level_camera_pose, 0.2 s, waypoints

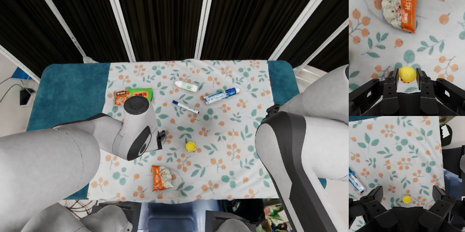R 275 557 151, -1 100 1, -15 1 -99, 85. L -101 789 190, 1 100 -8, -98 -1 -20, 30. Camera 881, 0 93 37, 100 0 0
R569639288499600501485501401085 L475697297501600492402499480030

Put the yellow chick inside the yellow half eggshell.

L487697299500600494402499478000
